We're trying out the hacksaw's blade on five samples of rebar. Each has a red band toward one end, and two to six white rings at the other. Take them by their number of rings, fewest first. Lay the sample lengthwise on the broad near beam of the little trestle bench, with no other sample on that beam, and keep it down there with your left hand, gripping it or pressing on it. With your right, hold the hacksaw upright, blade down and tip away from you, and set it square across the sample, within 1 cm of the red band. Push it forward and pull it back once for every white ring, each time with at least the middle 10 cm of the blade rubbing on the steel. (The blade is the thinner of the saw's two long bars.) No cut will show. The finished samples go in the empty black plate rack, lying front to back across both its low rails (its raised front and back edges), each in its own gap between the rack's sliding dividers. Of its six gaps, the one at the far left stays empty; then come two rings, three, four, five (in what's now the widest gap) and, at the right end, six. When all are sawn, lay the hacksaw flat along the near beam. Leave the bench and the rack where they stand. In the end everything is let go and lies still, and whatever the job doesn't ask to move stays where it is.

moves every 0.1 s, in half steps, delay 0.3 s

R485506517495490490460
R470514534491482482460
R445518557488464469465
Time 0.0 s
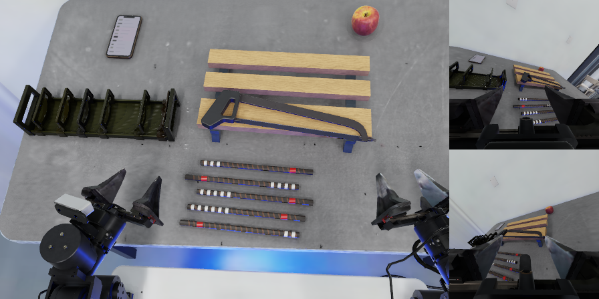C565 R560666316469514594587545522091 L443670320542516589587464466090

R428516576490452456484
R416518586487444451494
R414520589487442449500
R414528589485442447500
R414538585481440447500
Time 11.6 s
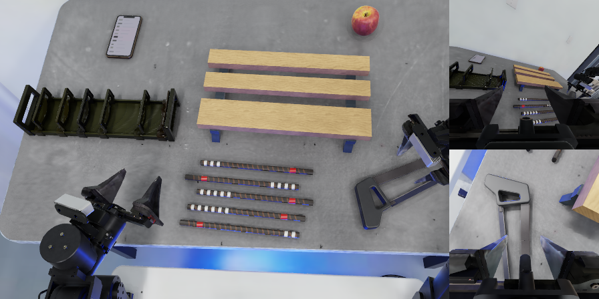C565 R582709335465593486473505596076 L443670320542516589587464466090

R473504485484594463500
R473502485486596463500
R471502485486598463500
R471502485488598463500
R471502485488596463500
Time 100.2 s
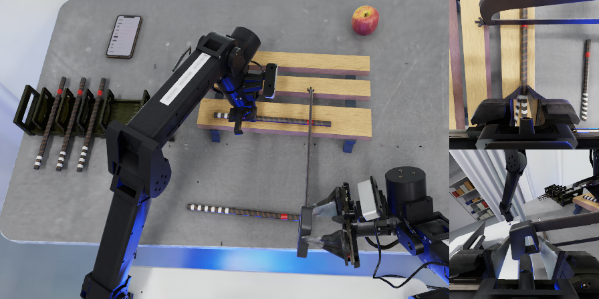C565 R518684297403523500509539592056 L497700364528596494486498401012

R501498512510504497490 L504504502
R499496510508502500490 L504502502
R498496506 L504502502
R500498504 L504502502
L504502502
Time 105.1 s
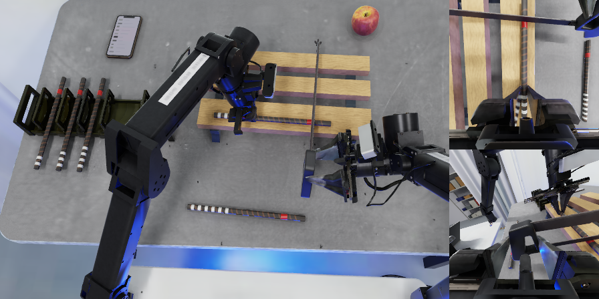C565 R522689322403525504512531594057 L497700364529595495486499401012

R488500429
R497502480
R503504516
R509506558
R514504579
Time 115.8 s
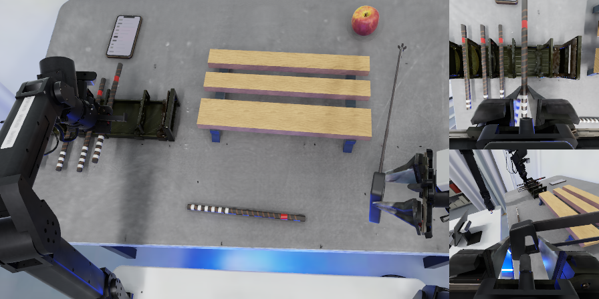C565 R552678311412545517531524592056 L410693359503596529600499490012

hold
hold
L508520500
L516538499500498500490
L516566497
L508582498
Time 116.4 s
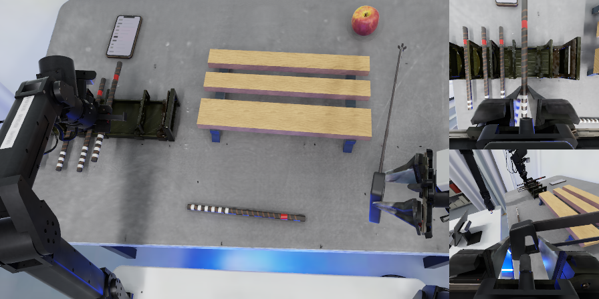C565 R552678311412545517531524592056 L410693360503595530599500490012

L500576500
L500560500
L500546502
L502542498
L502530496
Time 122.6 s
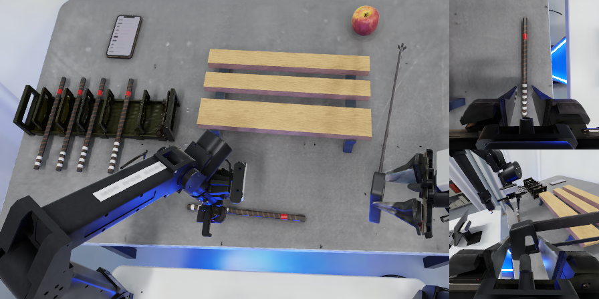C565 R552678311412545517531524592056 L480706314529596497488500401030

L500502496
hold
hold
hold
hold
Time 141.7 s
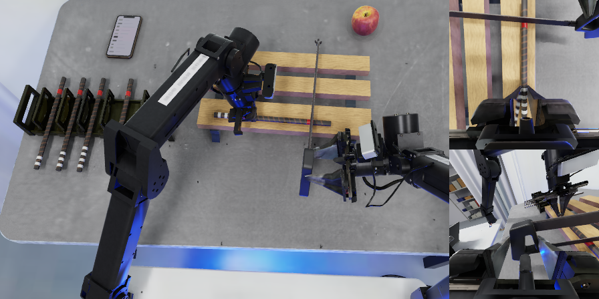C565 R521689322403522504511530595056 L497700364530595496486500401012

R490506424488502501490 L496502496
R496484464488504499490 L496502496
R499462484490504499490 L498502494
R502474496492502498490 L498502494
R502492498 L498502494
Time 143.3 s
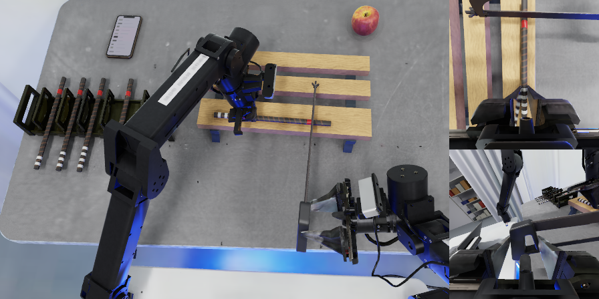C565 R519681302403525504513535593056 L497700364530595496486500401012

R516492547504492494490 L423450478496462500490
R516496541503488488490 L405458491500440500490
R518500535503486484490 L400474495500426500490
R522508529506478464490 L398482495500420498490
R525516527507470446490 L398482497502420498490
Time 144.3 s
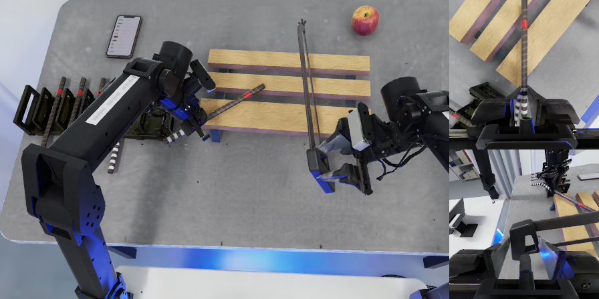C565 R528680327428569489500516599056 L461695359523596517563498422012

R545526528519454441490 L402484497504424500490
R548524534521450443490 L416484498504434502490
R548522538523450445490 L426484498502444502490
R550522539521446447490 L446484497502458502490
R550522543521442451490 L458484496504470502490
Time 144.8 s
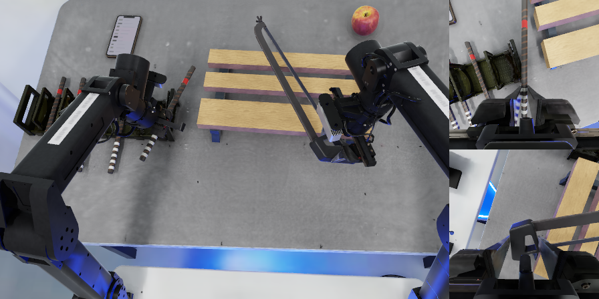C565 R536684339473595488470503595056 L439695358509596527595499470012

R553522549518436457490 L476482495504482502490
R553522551514432461490 L486482497504490502490
R546518546508438468490 L490482499504496504490
R542516538507446472490 L490484499
R533512524505462478490 L490484499
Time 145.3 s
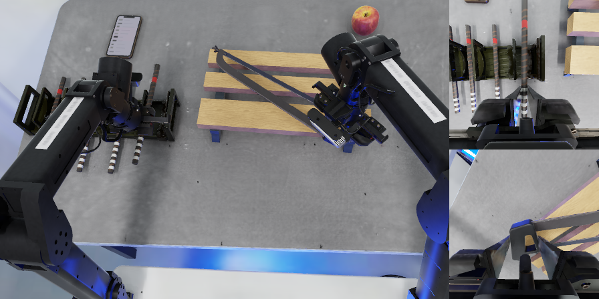C565 R544689351506600504429501571056 L433694358504596528599499489012

R529510515503474480490 L490484499
R522510501497488486490 L492488496
R518508493495496488490 L494494496
R515508489493502490490 L496498498
R515508489493504490490
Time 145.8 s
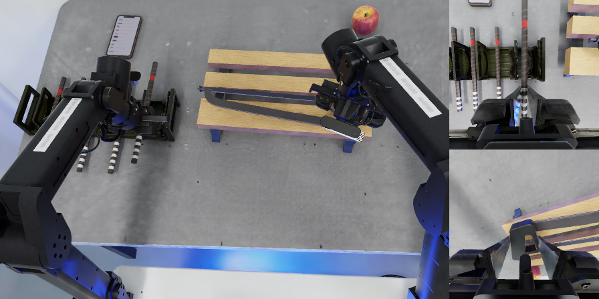C565 R549691359514598514411506546056 L432693358503595530599500490012

R515508487496504492490
R513504487496502492490
R511504489496502494490
R508502494
R504502496
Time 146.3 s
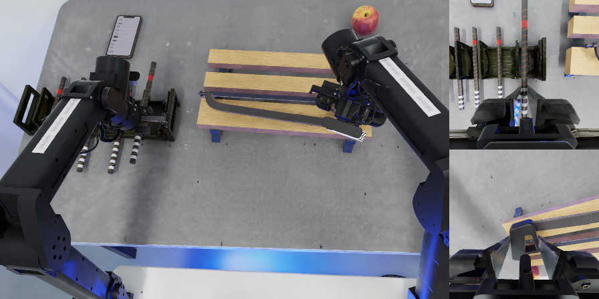C565 R550692358516598513411508546056 L432693358502596530600501490012

hold
hold
hold
R502512500 L500520498
R500522502 L500542498
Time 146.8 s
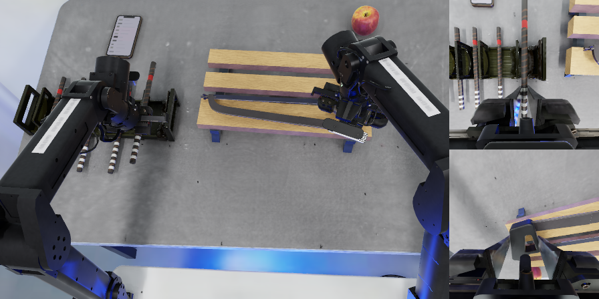C565 R551692358517598512412510546056 L432692358502596530600501490012

R500524504 L500564500
R498524508 L500576506
R498522506 L502568508
R498522506 L502552508
R498520504 L503538510
R498516504 L502534508
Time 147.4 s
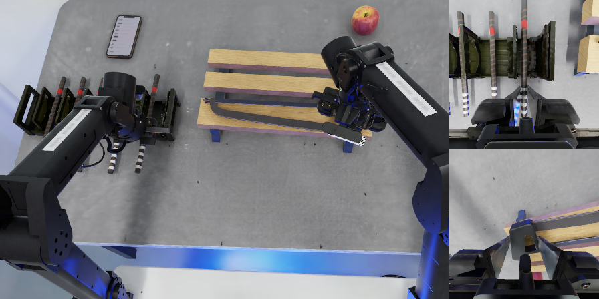C565 R551696357517598511412510546056 L431707356502596528600501490012

R500510502 L502522504
R500508502 L500510504
R500508500 L500504502
R500508500 L502504502
R500508500 L502504500
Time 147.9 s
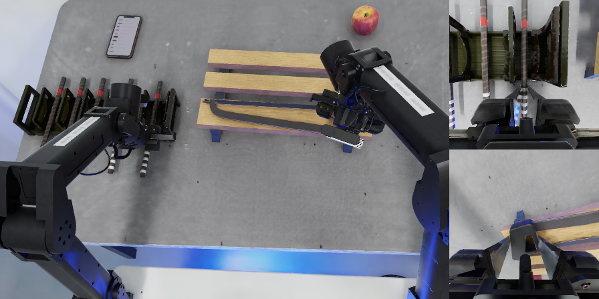C565 R550698358516598512412509546056 L431712357502595530600501491012

R500508500 L500506500
R502506502 L500504500
R500506502 L500504500
R500506500 L500504498
R500506500 L500504498
R500504502
R500504502
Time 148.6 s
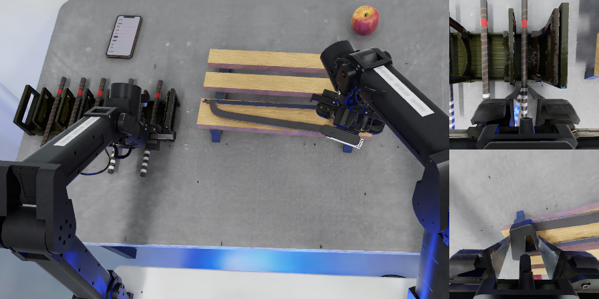C565 R550698358517598512412509546056 L432712357502595531600501491012

R500504500
R500504500
R500504500
R500504502500500498520 L500502498498498500521
R500504502500500498520 L500502498498498500521
R500504500500500498517 L500500498498498500516
L500496498
R496502498 L500496500
R496502498 L502496500
R494502498 L502496500
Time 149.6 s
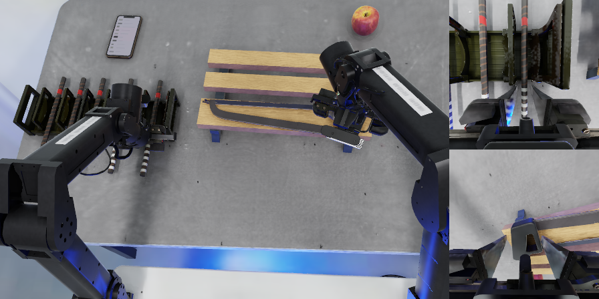C565 R551699358519597512412511546075 L431713357502596529600501491032

R494502498
R496502498
R496482494 L500478494
R493464490 L499456488
R495434474 L499428472
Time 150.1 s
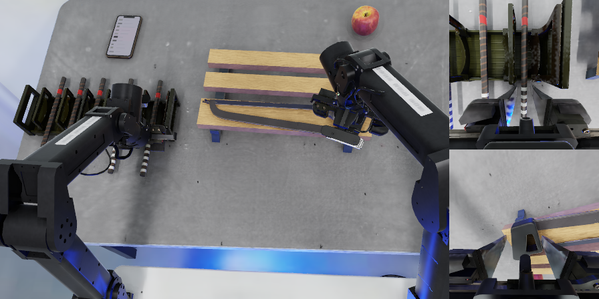C565 R551699358519597512412511546075 L432713357502596529600501491032

R494410460 L498414456
R496410452 L497420448
R497424450 L499434450
R500446458 L500456458
R500458468 L498468470
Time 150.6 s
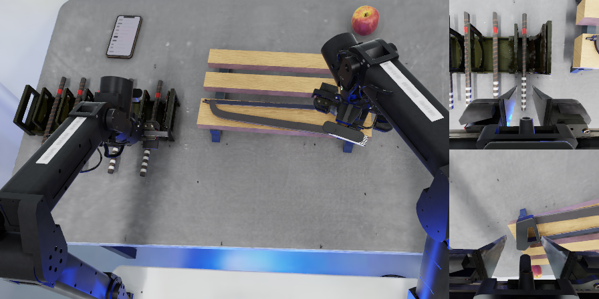C565 R550686354518597514412510546075 L431696351502595531600501491032

R501474480 L499486484
R499484486 L500496494
R499488490
R500488492
R500488492
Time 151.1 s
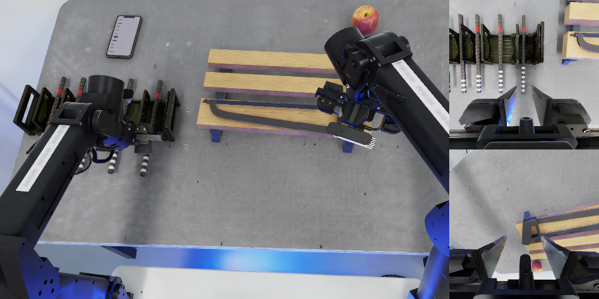C565 R550679349519597512412511546075 L431689345502595530600501491032

R500488492
R498490494
R498494496
hold
hold
hold
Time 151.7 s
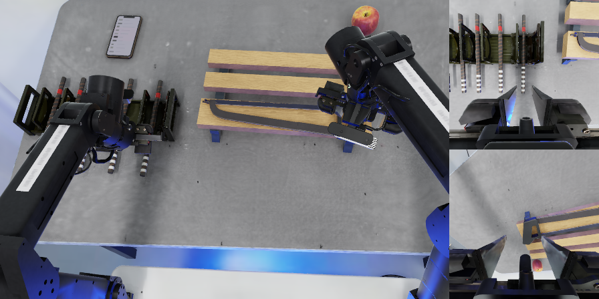C565 R550678349519598512412511546075 L431689345502596530600501491032

hold
hold
hold
hold
hold
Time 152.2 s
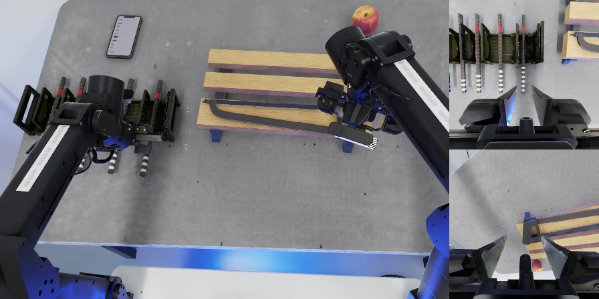C565 R550678348518598512412511546075 L431689345502596530600501491032

hold
hold
hold
hold
hold
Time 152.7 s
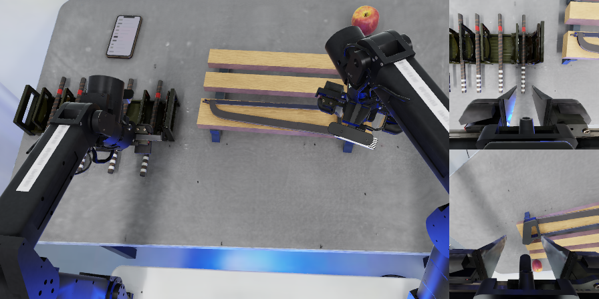C565 R550678348518598512412511546075 L431689345502596530600501491032

hold
hold
hold
hold
hold
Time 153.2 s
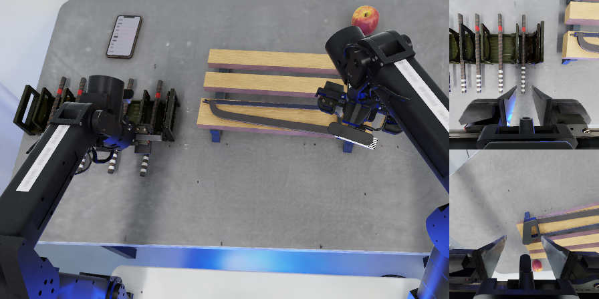C565 R550678348518598512412511546075 L431689345502596530600501491032

done
